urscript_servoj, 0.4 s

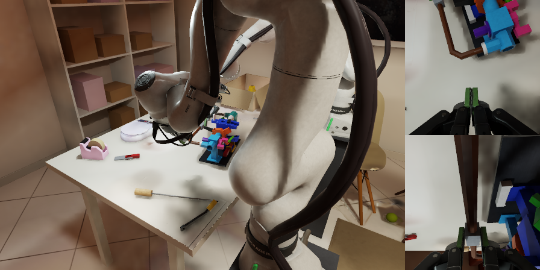R joints 28 35 12 -101 37 143 89, 507 18 108, -11 50 -86, -98 -20 1, 21. L joints -20 -3 2 -148 -61 145 132, 435 266 155, 9 -55 -83, -99 6 -14, 0. Camera -104 936 642, 49 -73 -48, -83 -55 -1
servoj([0.4945, 0.6079, 0.2055, -1.7713, 0.6388, 2.4995, 1.5600]) # right
rq_move(194) # right
servoj([-0.3502, -0.0517, 0.0326, -2.5748, -1.0705, 2.5365, 2.3009]) # left
rq_move(255) # left

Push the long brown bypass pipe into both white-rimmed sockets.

servoj([0.4938, 0.5994, 0.2108, -1.7886, 0.6447, 2.5131, 1.5564]) # right
rq_move(255) # right
